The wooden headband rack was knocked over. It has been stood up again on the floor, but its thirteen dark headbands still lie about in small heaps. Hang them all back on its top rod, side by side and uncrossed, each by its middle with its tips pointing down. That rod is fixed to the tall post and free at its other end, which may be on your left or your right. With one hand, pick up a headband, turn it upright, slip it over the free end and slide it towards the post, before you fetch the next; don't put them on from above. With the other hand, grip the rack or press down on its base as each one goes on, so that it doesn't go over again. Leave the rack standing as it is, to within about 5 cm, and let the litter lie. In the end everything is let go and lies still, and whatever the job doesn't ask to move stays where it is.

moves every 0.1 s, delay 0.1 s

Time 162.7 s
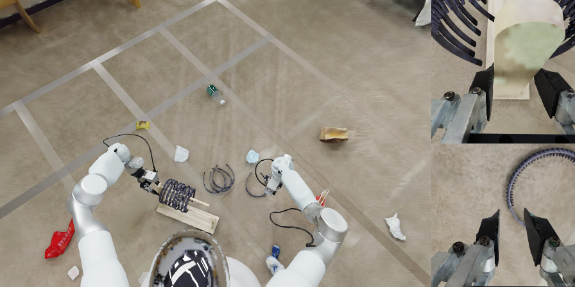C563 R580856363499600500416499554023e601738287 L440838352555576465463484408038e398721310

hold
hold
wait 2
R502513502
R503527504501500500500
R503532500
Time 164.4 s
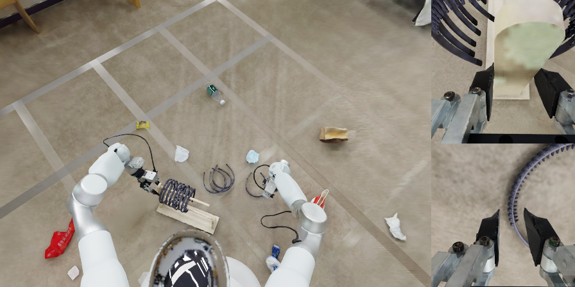C563 R581874365499600502416498554023e589744294 L440838352555576465463484408038e398721310

R501508498
R501504498
R502502498e501496503
Re501496503
R502500500
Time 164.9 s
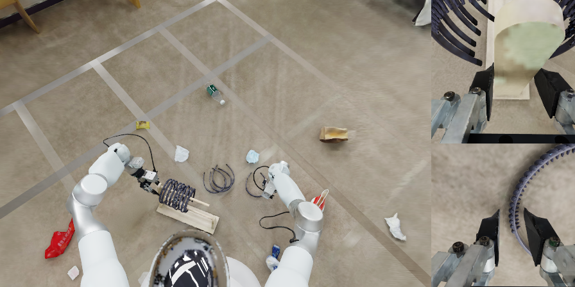C563 R581876365499600501416499554023e587745295 L440838352555576465463484408038e398721310

hold
hold
R500500500500501500477
R500500500500501500477
R500500500500500500485
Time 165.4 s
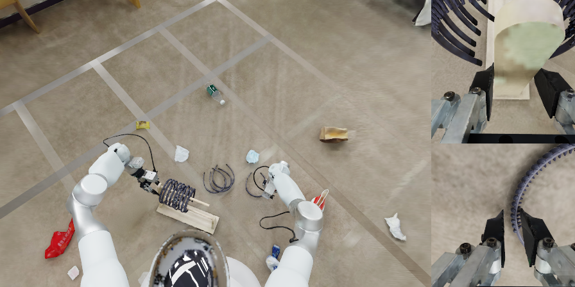C563 R582876365500600501416499554010e587744295 L440838352555576465463484408038e398721310

hold
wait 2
R500488500
R500475500
R496468500502507505497
R490468498504513510497
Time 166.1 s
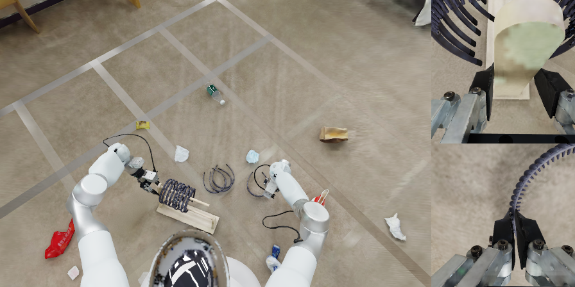C563 R582870364499600501417499556004e593741293 L440838352555576465463484408038e398721310

R489469493503515512497
R486469490502516513497
R483469489502515513497
R482468488502515513497
R489481491501508507497
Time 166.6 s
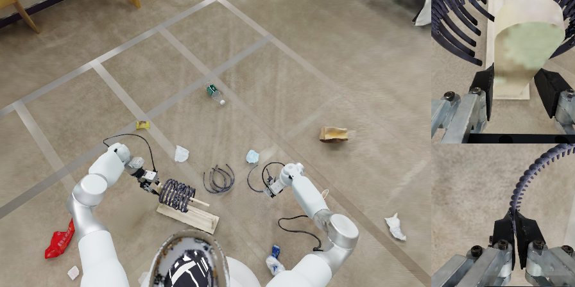C563 R576855361480597510439479576004e609735281 L440838352555576465463484408038e398721310

R495494496
R496499499
R499500499
hold
R488492492499507505497
R477483484499513510497
